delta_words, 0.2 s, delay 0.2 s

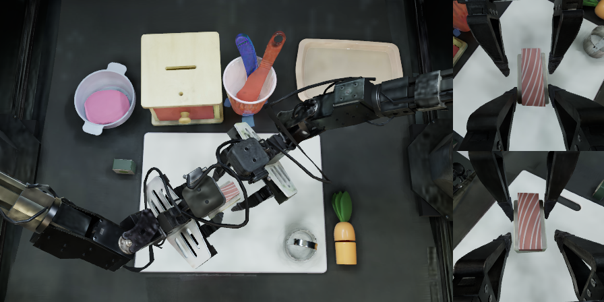R -1 733 128, -67 58 -46, -56 1 83, 52. L -28 727 105, 54 75 38, 56 1 -83, 37. Camera 826, 0 96 27, 100 0 0

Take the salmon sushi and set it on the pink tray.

R left 4 down 1 near 2 tipaway 0 close 40 L right 1 up 3 tipaway 0 close 37
